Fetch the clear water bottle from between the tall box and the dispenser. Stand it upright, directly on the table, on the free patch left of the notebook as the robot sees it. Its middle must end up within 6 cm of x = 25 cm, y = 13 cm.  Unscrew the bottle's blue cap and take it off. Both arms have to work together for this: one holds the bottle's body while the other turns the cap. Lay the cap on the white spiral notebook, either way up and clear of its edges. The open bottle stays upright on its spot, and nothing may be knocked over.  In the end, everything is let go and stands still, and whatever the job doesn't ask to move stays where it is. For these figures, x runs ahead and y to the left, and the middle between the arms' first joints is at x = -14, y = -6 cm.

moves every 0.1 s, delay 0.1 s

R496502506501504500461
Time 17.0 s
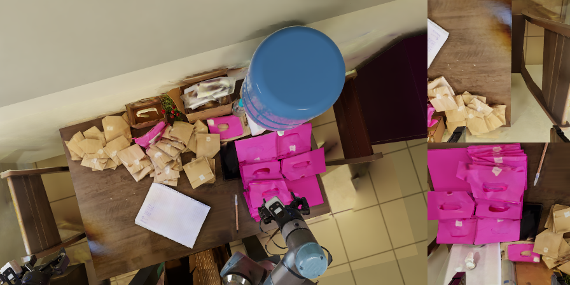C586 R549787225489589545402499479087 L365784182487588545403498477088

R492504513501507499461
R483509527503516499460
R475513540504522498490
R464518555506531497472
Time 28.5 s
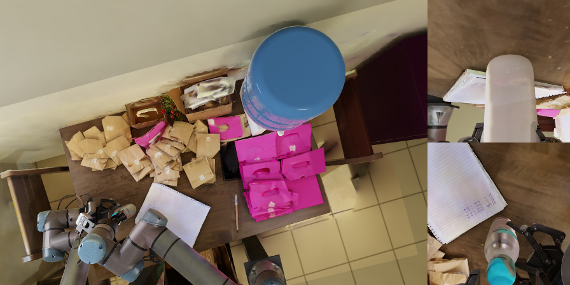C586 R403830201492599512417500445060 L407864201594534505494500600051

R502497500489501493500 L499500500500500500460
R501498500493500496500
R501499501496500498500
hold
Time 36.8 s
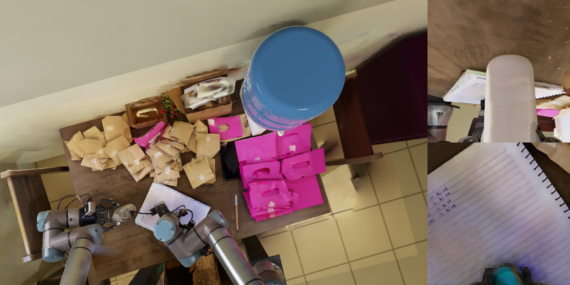C586 R454881195500600500586500550033 L407864201594534505494500600051

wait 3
R500500500500500499523 L500500500500500500537
R500500500500500499523 L500500500500500500537
R500500500500500499523 L500499500500500500537
R500499500501500500523 L500499500500500500537
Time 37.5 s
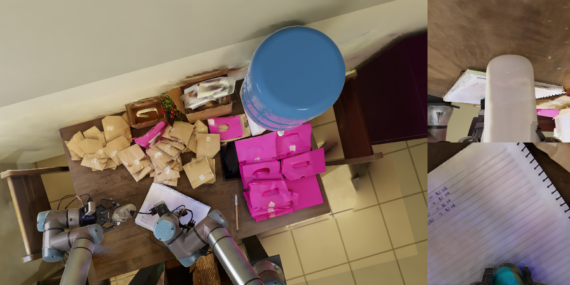C586 R454881195500600499586500550034 L407864201594534505494500600053

R500491500500500500520 L494497500501500500532
R500481500 L488495500501500500514
R500463500 L475490499
R500447500 L463485500
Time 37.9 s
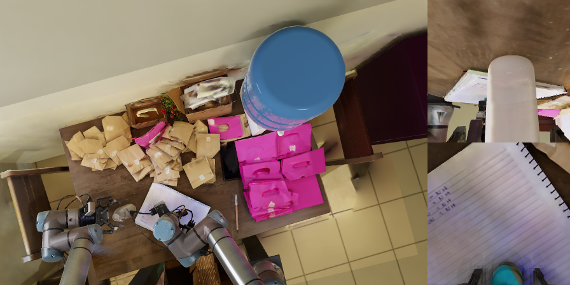C586 R455880195500600499586500550055 L406864201594534505495501600088

R500438500 L455478499
R500434500 L449472498
R500442500 L452470498
R500450500 L455468498
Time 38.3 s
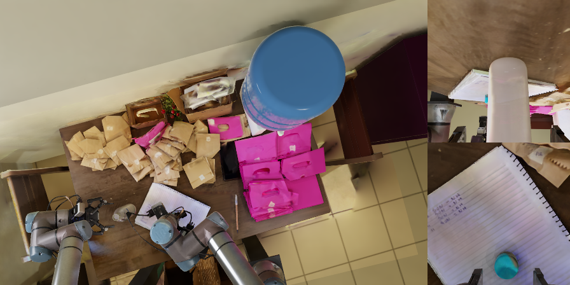C586 R455866195500600499586500550055 L396860200594534505495500600088

R500466500 L464472499
R500478500 L470476499
R500487500 L480483500
R500493500 L487489500
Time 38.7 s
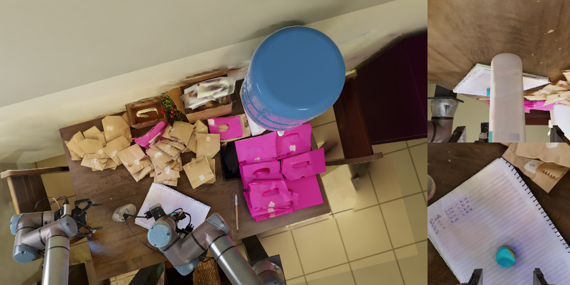C586 R455857195500600499586500550055 L387853200594534505495500600088

R500496500 L493494500
R500498500 L496496501
L498498501
L498498501
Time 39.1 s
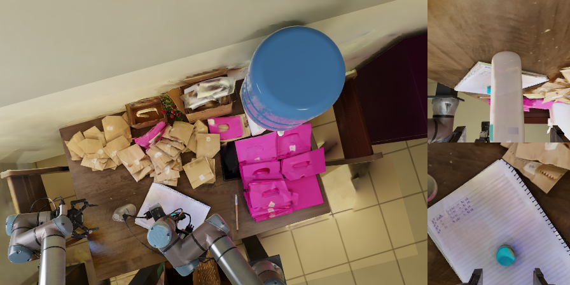C586 R455856195500600499586500550055 L385852200594534505495500600088

hold
hold
hold
hold
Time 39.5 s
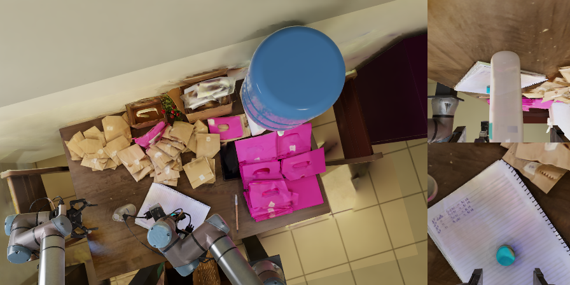C586 R455856195500600500586500550055 L384851200594534505494500600088

hold
hold
hold
hold
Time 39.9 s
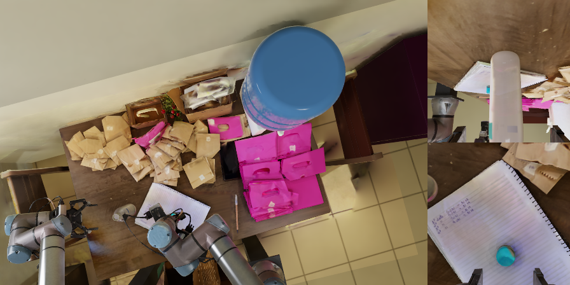C586 R455856195500600500586500550055 L384851200594534505494500600088

hold
hold
hold
hold
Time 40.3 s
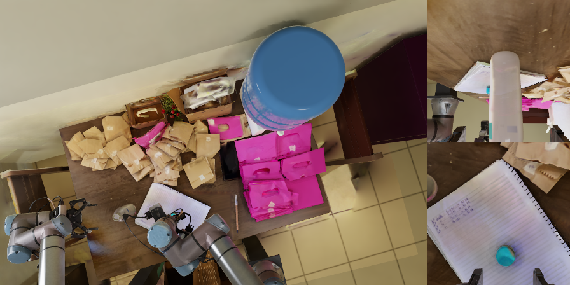C586 R455856195500600499586500550055 L384851200594534505494500600088

hold
hold
hold
hold
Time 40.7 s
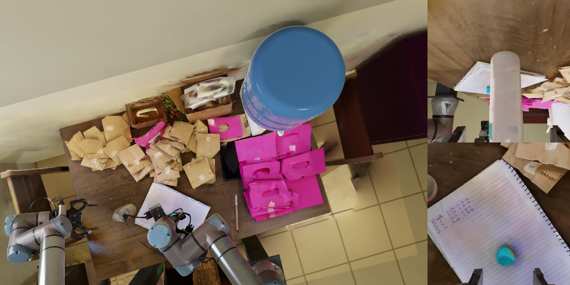C586 R455856195500600499586500550055 L384851200594534505494500600088

done
